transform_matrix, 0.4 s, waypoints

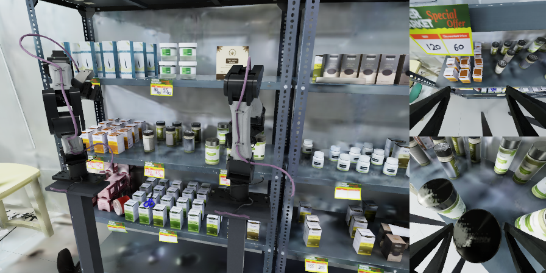R 328 -254 100, 58 51 -64, 66 -75 0, 85. L 192 356 308, 84 1 -54, 0 -100 -2, 90. Camera -730 -366 477, 93 22 -31, 23 -97 0
right matrix: 0.480 0.660 0.578 0.328 0.419 -0.751 0.510 -0.254 0.770 -0.002 -0.637 0.100; gripper: 0.085
left matrix: 0.537 -0.004 0.843 0.192 -0.021 -1.000 0.009 0.356 0.843 -0.023 -0.537 0.308; gripper: 0.090

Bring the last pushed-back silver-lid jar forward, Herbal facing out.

right matrix: 0.466 0.670 0.578 0.311 0.412 -0.743 0.528 -0.266 0.783 -0.008 -0.622 0.143; gripper: 0.086
